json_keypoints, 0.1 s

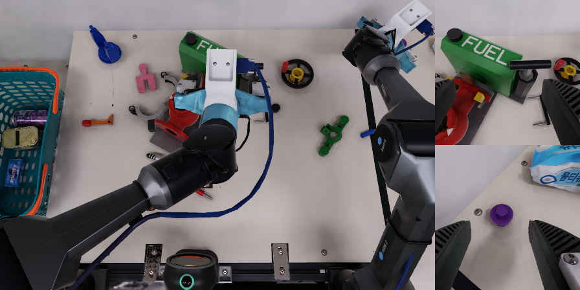R 563 -455 53, 46 -65 -60, -81 -59 1, 59. L 397 -27 170, 79 -9 -61, -8 -100 4, 93. Camera 106 -15 709, 28 1 -96, 0 -100 -1
{"right": {"points": [507.0, -376.8, 124.7, 594.7, -431.8, 52.3, 530.7, -478.2, 53.2]}, "left": {"points": [302.4, -16.8, 243.7, 392.6, -83.2, 172.8, 401.1, 29.0, 168.0]}}

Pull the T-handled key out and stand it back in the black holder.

{"right": {"points": [507.0, -376.8, 124.5, 594.3, -432.1, 52.0, 531.2, -477.9, 52.9]}, "left": {"points": [296.1, 26.1, 255.8, 375.7, -42.7, 174.8, 391.1, 70.1, 174.2]}}
